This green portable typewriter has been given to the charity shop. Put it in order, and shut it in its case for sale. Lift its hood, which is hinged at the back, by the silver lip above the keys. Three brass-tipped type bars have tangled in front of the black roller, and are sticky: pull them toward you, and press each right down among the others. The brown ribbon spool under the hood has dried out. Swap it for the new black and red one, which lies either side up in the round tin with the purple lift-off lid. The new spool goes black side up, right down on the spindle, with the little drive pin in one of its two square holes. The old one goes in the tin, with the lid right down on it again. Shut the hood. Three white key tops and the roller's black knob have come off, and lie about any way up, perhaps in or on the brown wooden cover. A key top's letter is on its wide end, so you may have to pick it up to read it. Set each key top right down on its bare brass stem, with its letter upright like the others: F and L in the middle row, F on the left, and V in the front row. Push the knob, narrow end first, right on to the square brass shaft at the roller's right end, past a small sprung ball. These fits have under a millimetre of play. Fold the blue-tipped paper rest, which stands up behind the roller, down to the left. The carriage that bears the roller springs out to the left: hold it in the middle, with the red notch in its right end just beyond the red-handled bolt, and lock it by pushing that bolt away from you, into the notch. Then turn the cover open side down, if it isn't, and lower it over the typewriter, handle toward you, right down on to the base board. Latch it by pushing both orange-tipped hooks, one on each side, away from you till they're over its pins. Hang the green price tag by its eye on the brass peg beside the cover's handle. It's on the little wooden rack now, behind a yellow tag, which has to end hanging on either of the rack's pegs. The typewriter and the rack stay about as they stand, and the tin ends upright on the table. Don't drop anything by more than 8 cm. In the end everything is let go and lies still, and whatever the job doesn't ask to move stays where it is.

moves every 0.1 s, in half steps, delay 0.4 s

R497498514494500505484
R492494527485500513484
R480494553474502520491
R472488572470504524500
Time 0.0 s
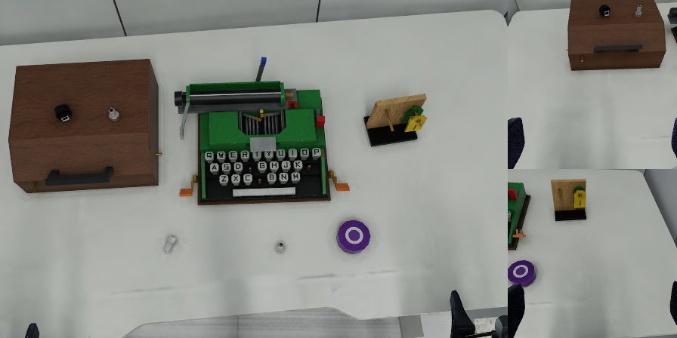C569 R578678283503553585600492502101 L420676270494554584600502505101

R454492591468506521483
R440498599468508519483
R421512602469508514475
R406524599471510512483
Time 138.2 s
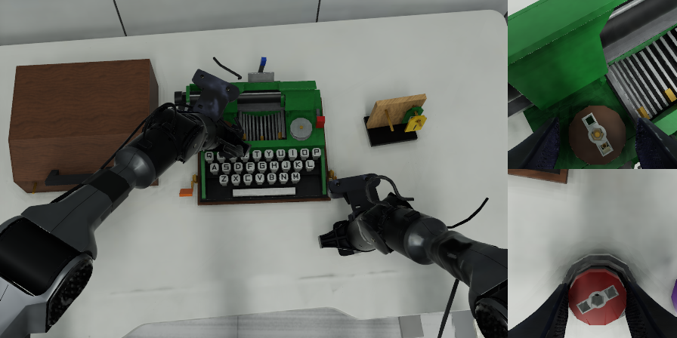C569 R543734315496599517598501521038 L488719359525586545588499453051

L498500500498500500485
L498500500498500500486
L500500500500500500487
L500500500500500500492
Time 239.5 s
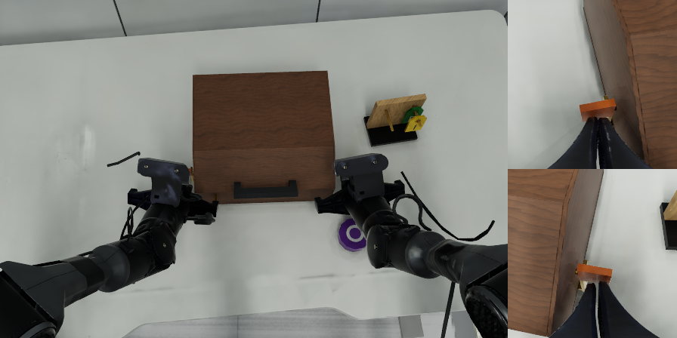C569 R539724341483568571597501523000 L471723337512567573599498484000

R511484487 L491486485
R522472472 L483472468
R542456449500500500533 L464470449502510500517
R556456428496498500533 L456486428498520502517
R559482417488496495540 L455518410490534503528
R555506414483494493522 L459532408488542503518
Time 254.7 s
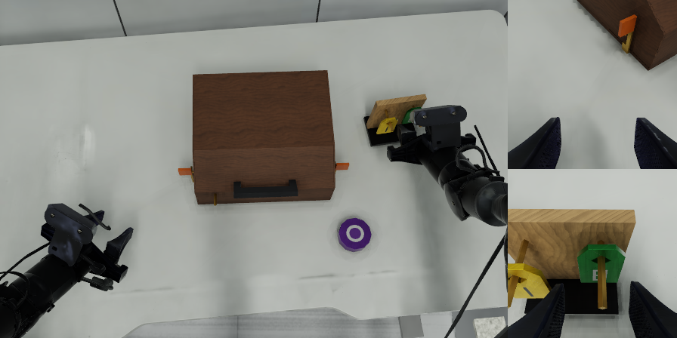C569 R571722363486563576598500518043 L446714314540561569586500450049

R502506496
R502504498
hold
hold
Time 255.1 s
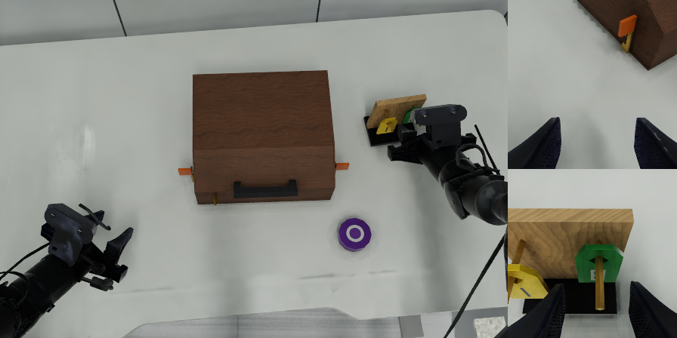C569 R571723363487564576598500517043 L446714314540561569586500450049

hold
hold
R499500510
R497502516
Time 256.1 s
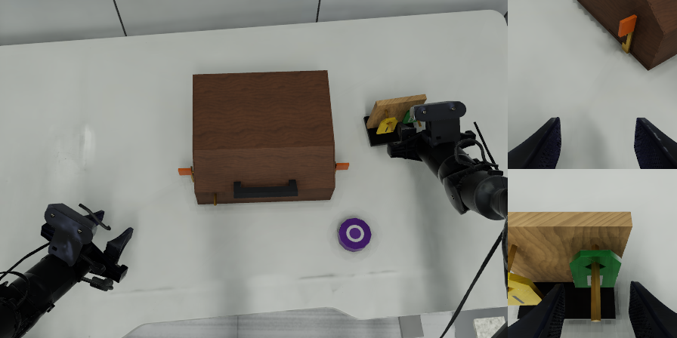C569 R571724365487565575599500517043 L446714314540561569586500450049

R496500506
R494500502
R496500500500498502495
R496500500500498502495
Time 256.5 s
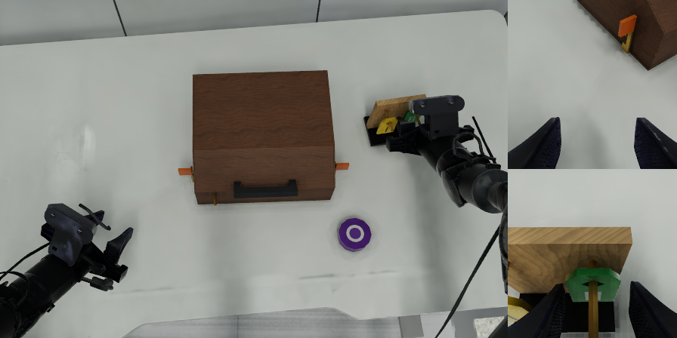C569 R571724368487565575599500517043 L446714314540561569586500450049

R496500500502498500490
R498500500502500500490
R500498502502500500490
R498498500502500500490
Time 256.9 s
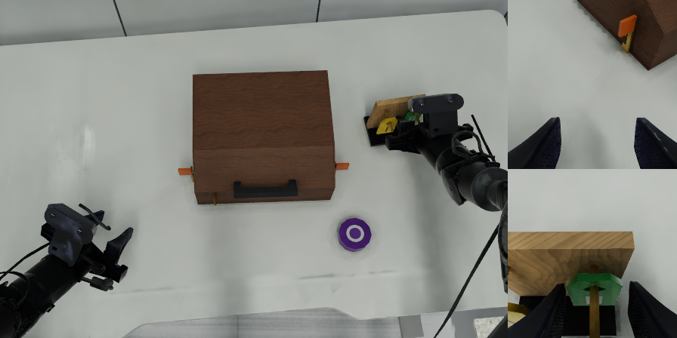C569 R571724368487565575599500517041 L446714314540561569586500450049

R498498500502500500490
R498498500502500500495
R498500500500500500495
R498502498498500500495
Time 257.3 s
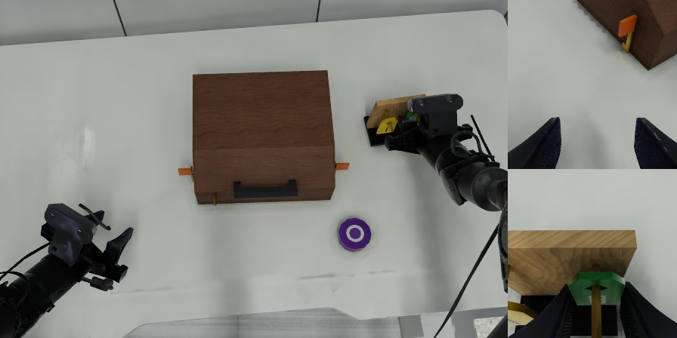C569 R571724368487565575599501517030 L446714314540561569586500450049

R498502498498500500505
hold
hold
hold
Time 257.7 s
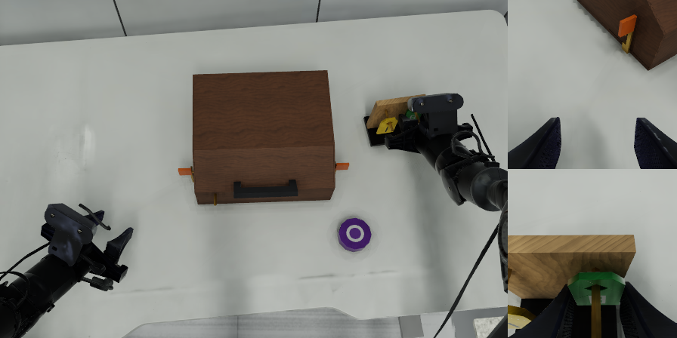C569 R571724369487564575599501517030 L446714314540561569586500450049

hold
hold
hold
hold
R505496484
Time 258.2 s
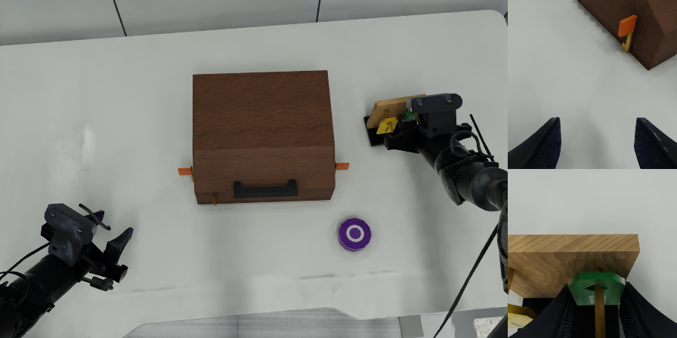C569 R570724369486565575598500517030 L446714314540561569586500450049

R508492471498500500500
R512492455
R512492447
R512494451
R507492460
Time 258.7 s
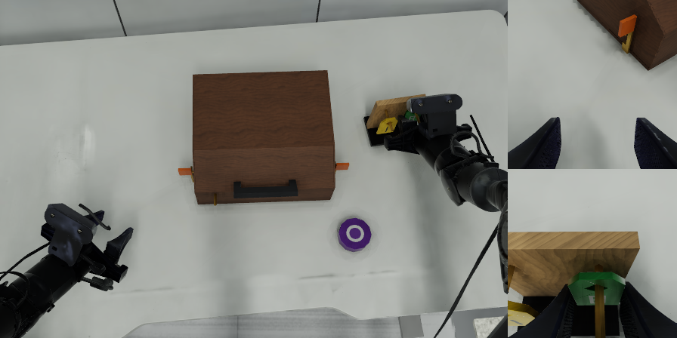C569 R570724368487565575598501517030 L446714314540561569586500450049

R504490474
R503490482
R505488492
R502488498
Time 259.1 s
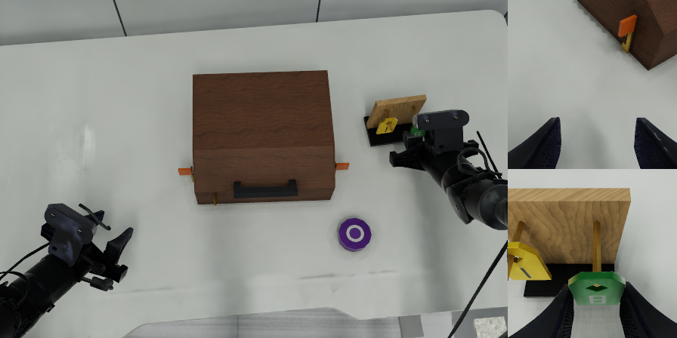C569 R572724359487567573599501517030 L446714314540561569586500450049

R491492483498500498500
R481494464492500497500
R467494433484502499500
R459494412478504498500
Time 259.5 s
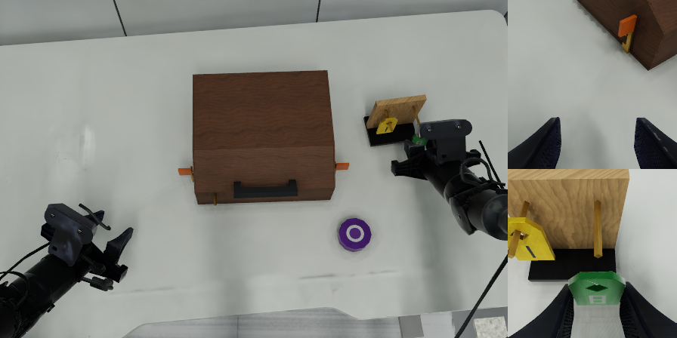C569 R572724356487567573599502516030 L446714314540561569586500450049

R445482387474504500500
R436472370472502504500
R425466367473498506500
R416468371475494508500
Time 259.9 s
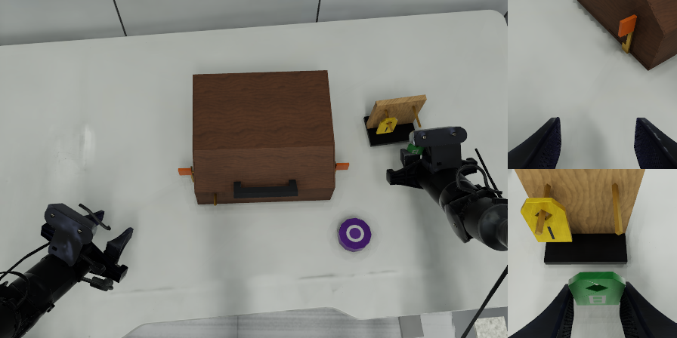C569 R569723349488571569599502516030 L446714314540561569586500450049

R420476401481496508500
R430484428488500505500
R439492455494502503500
R446496472
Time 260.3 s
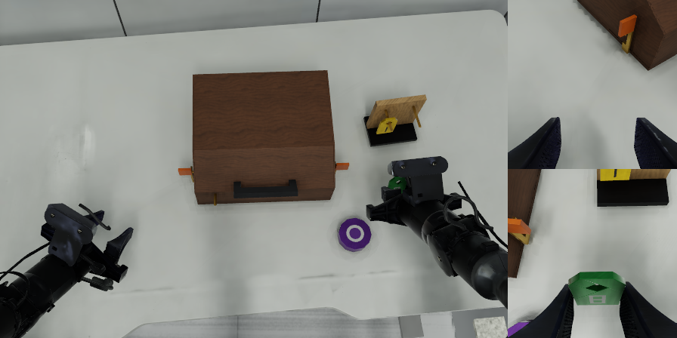C569 R557717329486580558598505517030 L446714314540561569586500450049

R439498487
R428500494502504500500
R399510506506508498500
R376518516508510497500
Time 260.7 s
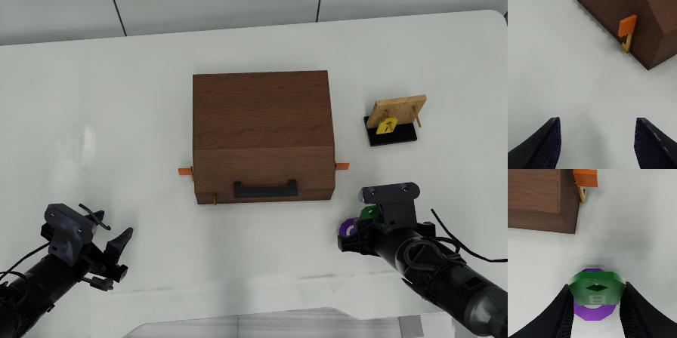C569 R545715316483584551598509518030 L446714314540561569586500450049

R354524524512514495500
R343526529514514495500
R349526528514514495500
R357524526514514495500
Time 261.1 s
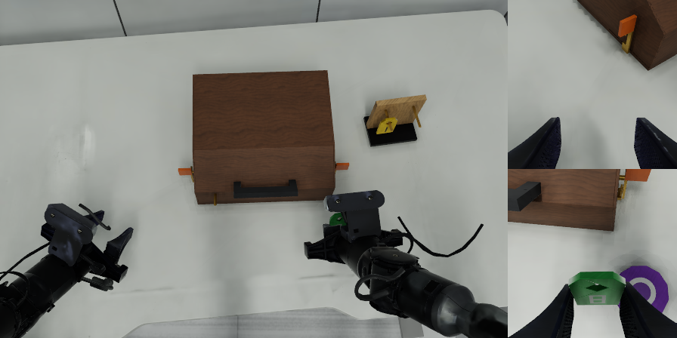C569 R531717315484584552598509517030 L446714314540561569586500450049

R382520522513512493500
R400516518510512495500
R431512512506510495500
R451510510506508497500
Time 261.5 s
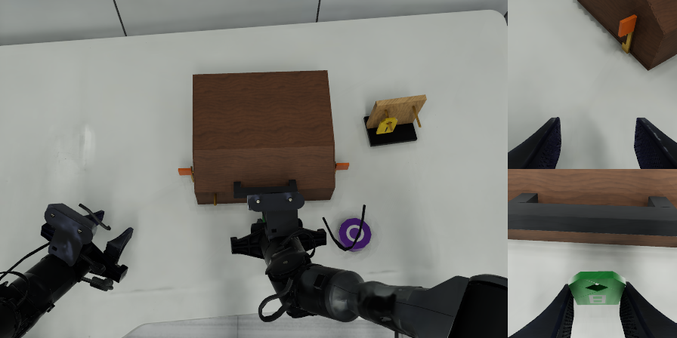C569 R504722318489580558599506512030 L446714314540561569586500450049

R471506508504506496500
R481504507504504496500
R492500505
R498498506
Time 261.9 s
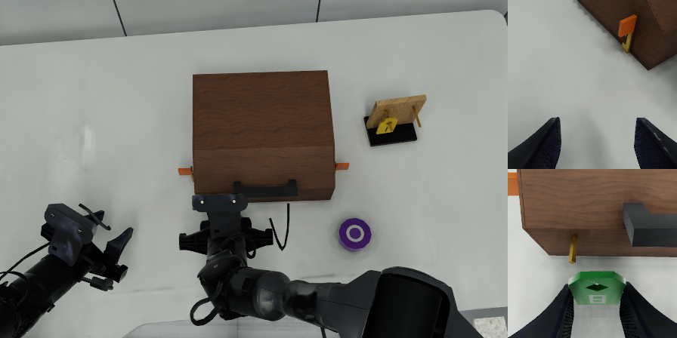C569 R487725321493578563600503507030 L446714314540561569586500450049

R502498504
R502498504
R502498504
R502498504
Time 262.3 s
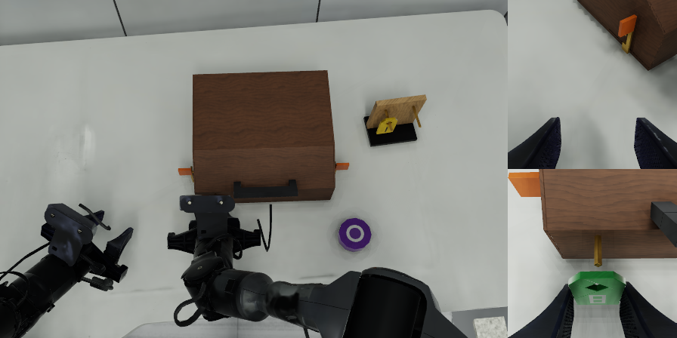C569 R484726321495577564600502505030 L446714314540561569586500450049

hold
hold
hold
hold
R500504504
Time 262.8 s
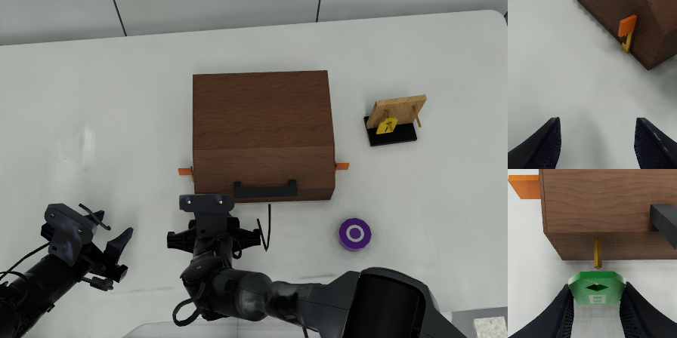C569 R484726322495576564600502505030 L446714314540561569586500450049

R501506508
R501508512
R499508514
R499506512
R497502508
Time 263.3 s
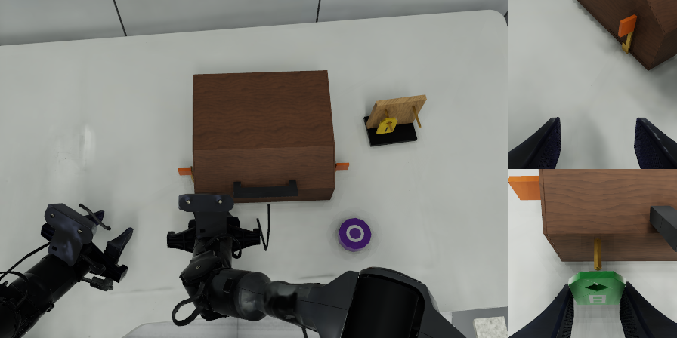C569 R484726322496576564600501505030 L446714314540561569586500450049

R496500506
R496500504
R496500504
R496500504
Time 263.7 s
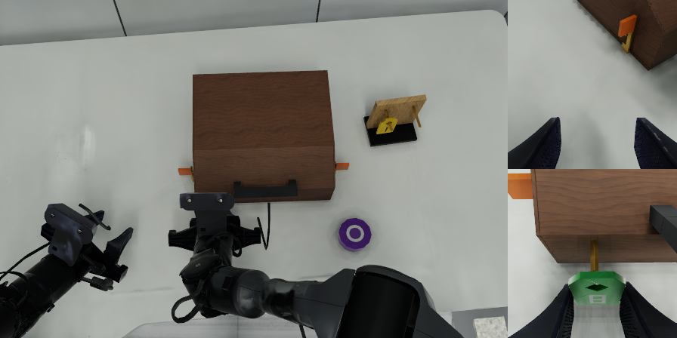C569 R485727323497576564600500504030 L446714314540561569586500450049

R496500504
hold
hold
hold
hold
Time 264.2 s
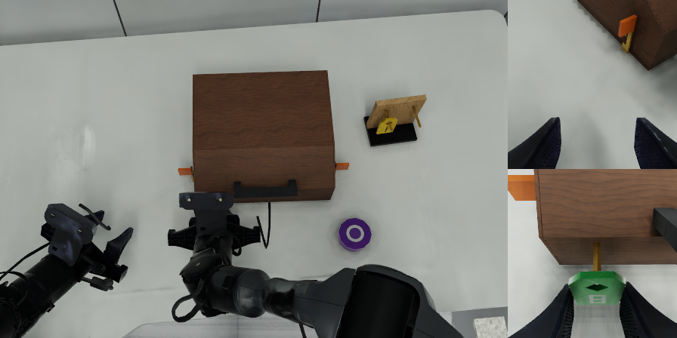C569 R484727323496576564600501505030 L446714314540561569586500450049

R502502500
R502504500
R504504500
R504504498
R504504498
R504504498
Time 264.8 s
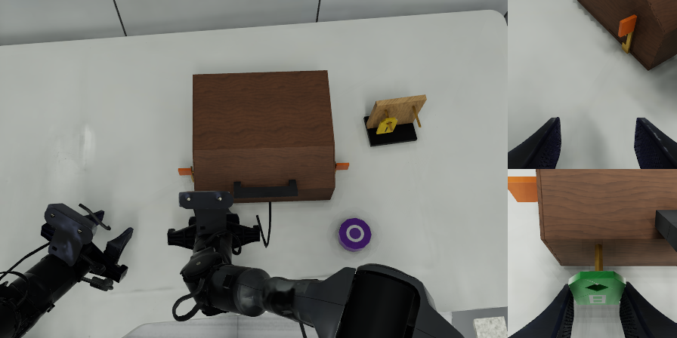C569 R484727323495576564600501506030 L446714314540561569586500450049

R504504498
R504504498
R504504498
R504502498
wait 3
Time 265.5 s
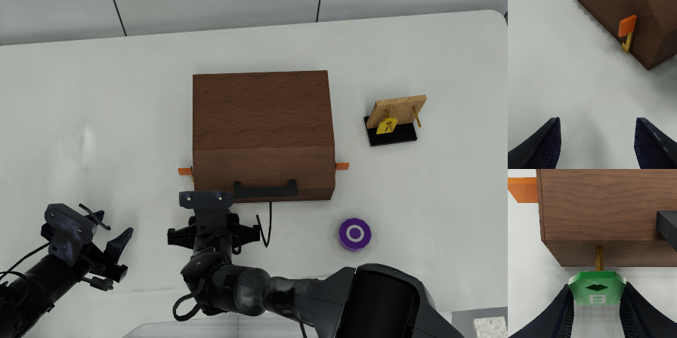C569 R484727323495576565600502506030 L446714314540561569586500450049

hold
R500498504
R498498506
R497500510
R497500512
R495498510
R495498508
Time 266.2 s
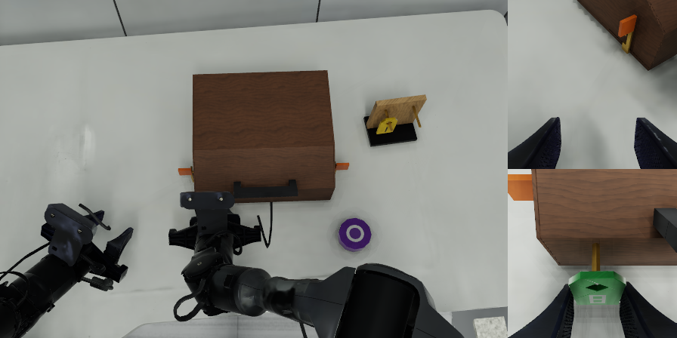C569 R485728323496576564600501505030 L446714314540561569586500450049

R496498506
R496498504
R496498504
R496498504
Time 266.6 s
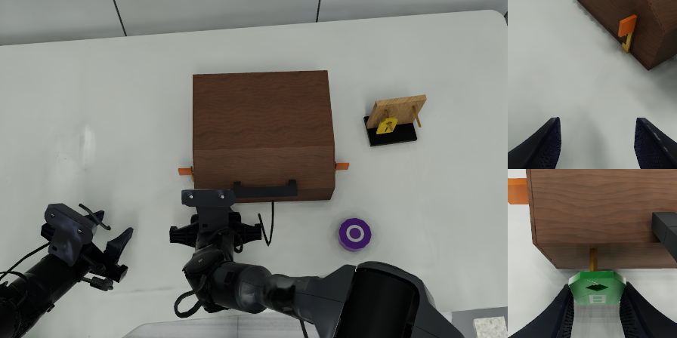C569 R485728324496577564600502505030 L446714314540561569586500450049

R496496502
R498496502
hold
hold
hold
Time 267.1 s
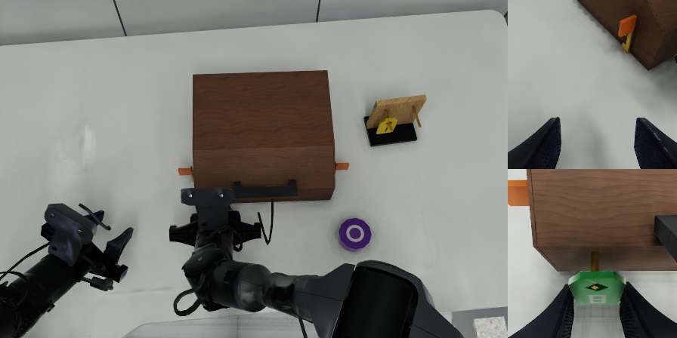C569 R484728325496576564600501505030 L446714314540561569586500450049

R500500506
R499502512
R499502510
R499506510
R499508512
R497506510
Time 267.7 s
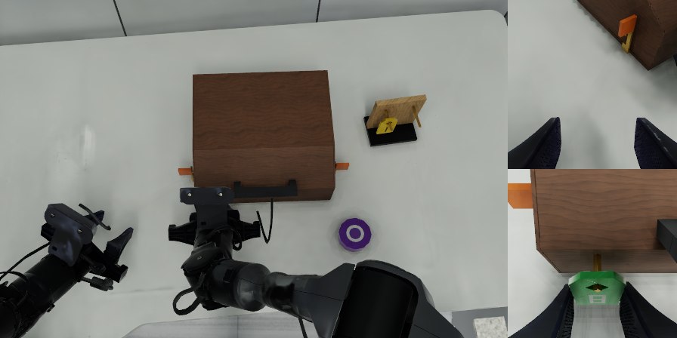C569 R484728325496576564600501505030 L446714314540561569586500450049

R498508506
R498508502
R498508500500498500515
R498506500500498500515
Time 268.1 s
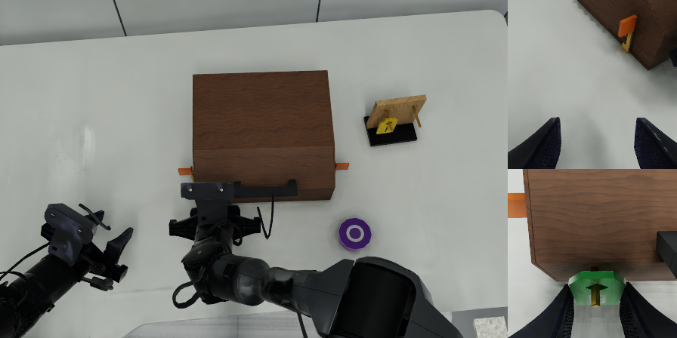C569 R484728327496576564600501504030 L446714314540561569586500450049

R498504498498498500509
R498504498
R498504498
R498504498
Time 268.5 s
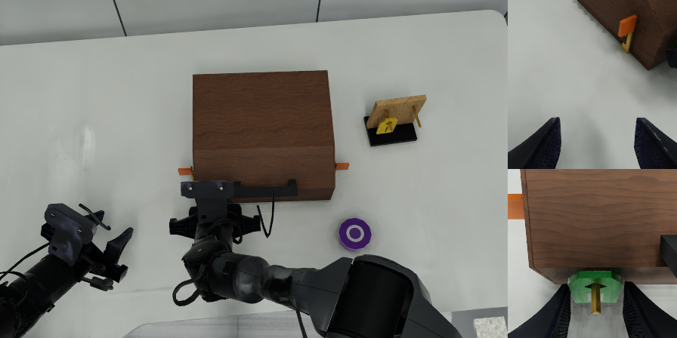C569 R484729328496576565600501505039 L446714314540561569586500450049

R498504498
hold
hold
hold
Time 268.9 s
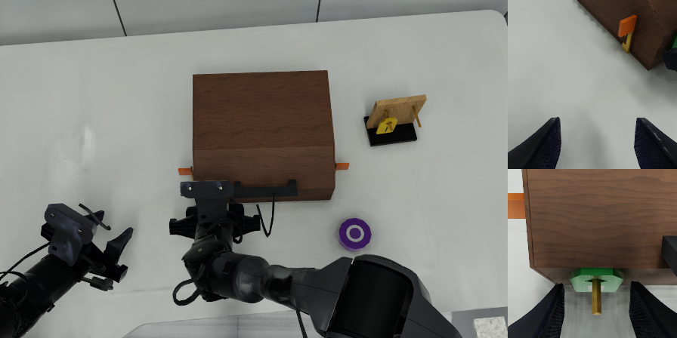C569 R484729328496576564600501506043 L446714314540561569586500450049

hold
hold
R502492480
R501482458
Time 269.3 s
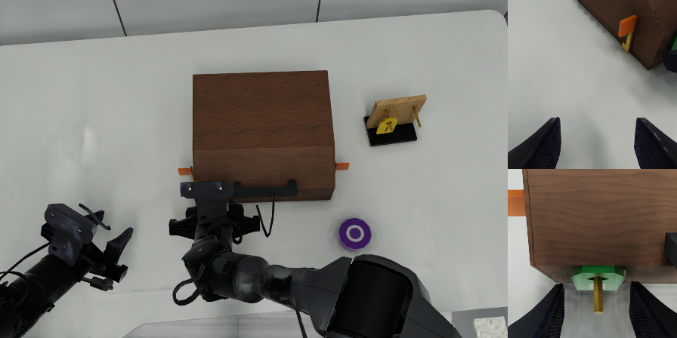C569 R484730328496577564600501506043 L446714314540561569586500450049

R510476447500502500507
R519470441502502500507
R548468458500502500500
R570468476500500500500
R604460482498498500500
R624454486498494500500
R642446486498492500500
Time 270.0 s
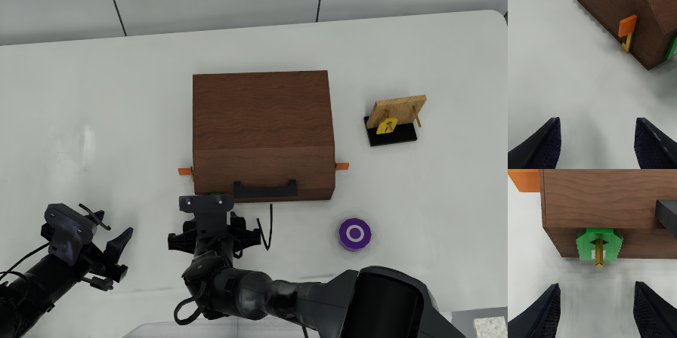C569 R485727320495577563600501507049 L446714314540561569586500450049

R650444484498490500500
R654444482498490498500
R654444481496488498500
R652446478496488498500
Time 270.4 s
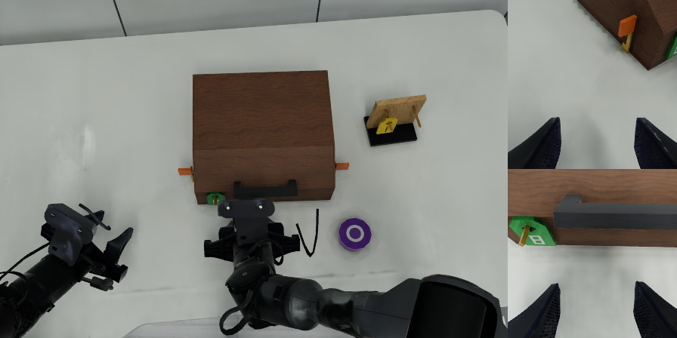C569 R502720317494579562600501508050 L446714314540561569586500450049

R650448476494488498500
R634456477496488498500
R620460478496488496500
R596468480496488498500
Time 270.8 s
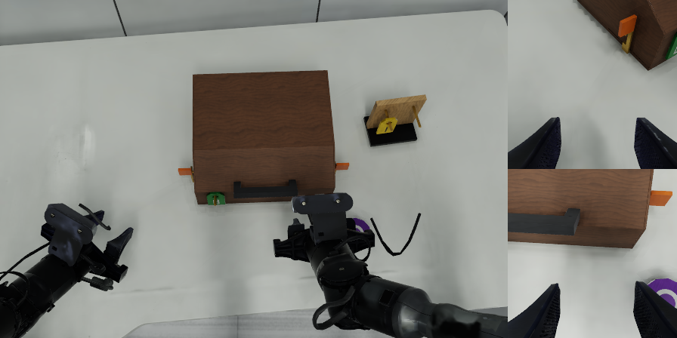C569 R527709315491579560599502512050 L446714314540561569586500450049

R582472483496490498500
R561482485496492498500
R543486487498492498500
R527488492
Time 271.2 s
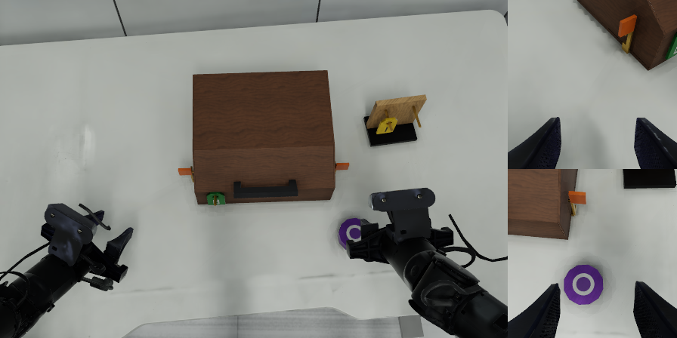C569 R550701313490581558599501515050 L446714314540561569586500450049

R516488495
R508492497
R502492498
R500494500
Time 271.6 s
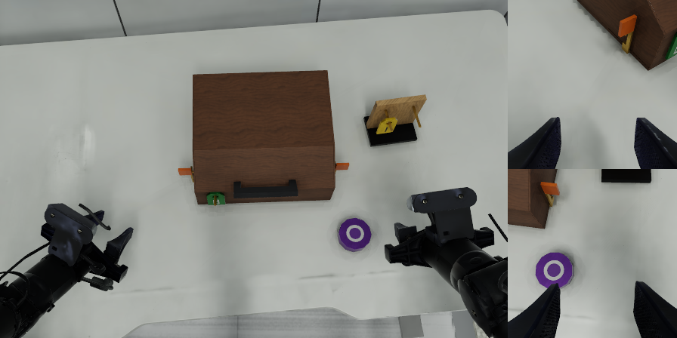C569 R561698311489583555598501519050 L446714314540561569586500450049

R498494500
R498494500
R498494500
R498496500
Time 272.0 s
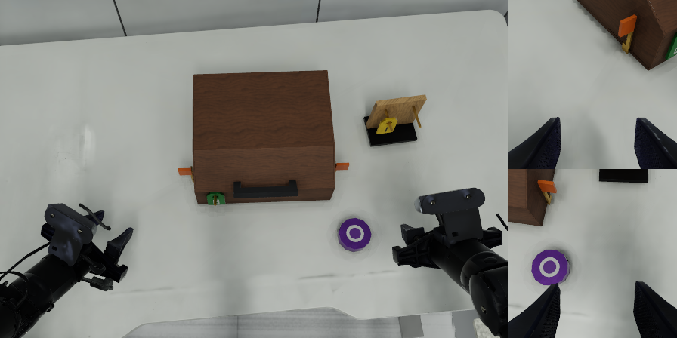C569 R562698310488583555598501521050 L446714314540561569586500450049

hold
hold
hold
hold
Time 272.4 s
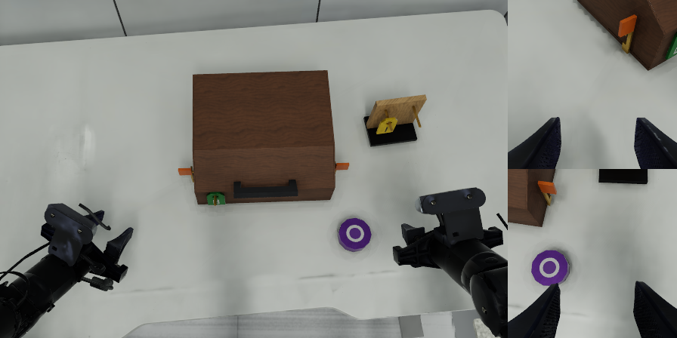C569 R562697310488582555598501521050 L446714314540561569586500450049

hold
hold
hold
hold
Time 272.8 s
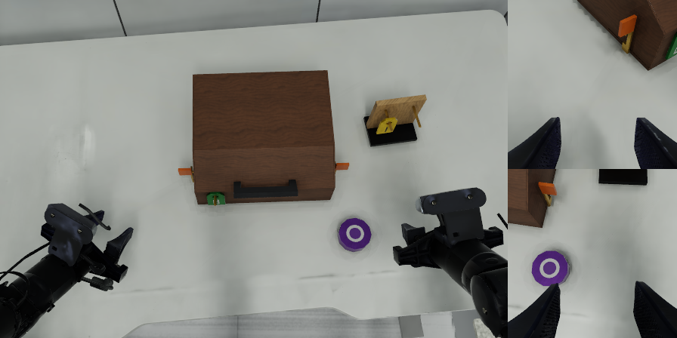C569 R562697310488582556598501521050 L446714314540561569586500450049

hold
hold
hold
hold
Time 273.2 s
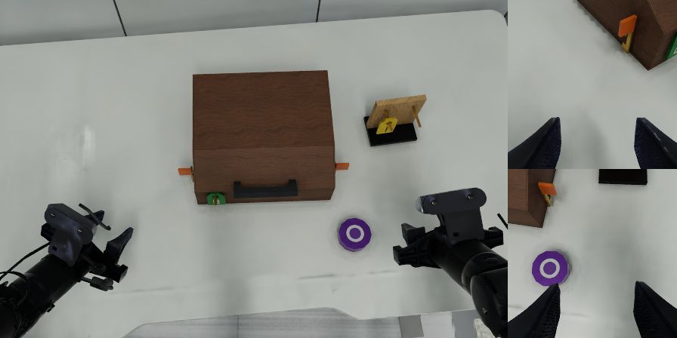C569 R562697310488582556598501520050 L446714314540561569586500450049

hold
hold
hold
hold
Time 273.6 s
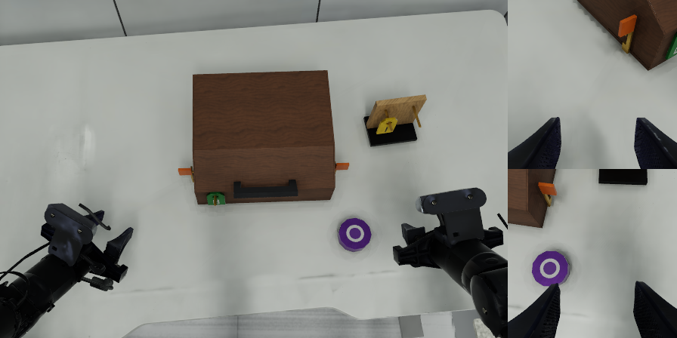C569 R562697310488582556598501520050 L446714314540561569586500450049

done
